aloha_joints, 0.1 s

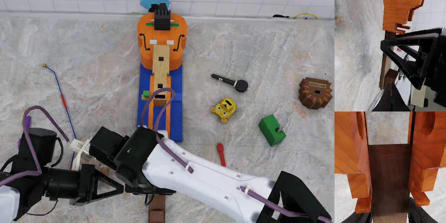R joints 59 120 98 -69 11 60, 234 14 66, 16 -14 -98, -3 -99 13, 36. L joints -15 81 28 -4 64 -32, 210 96 92, 2 -93 -37, -6 -37 93, 0. Camera 1 8 841, 47 -2 -88, 1 -100 2
[-0.255, 1.406, 0.484, -0.074, 1.110, -0.562, 0.00, 1.030, 2.098, 1.707, -1.208, 0.192, 1.042, 0.39]

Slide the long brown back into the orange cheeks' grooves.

[-0.261, 1.403, 0.485, -0.071, 1.106, -0.567, 0.00, 1.030, 2.100, 1.705, -1.202, 0.192, 1.042, 0.55]
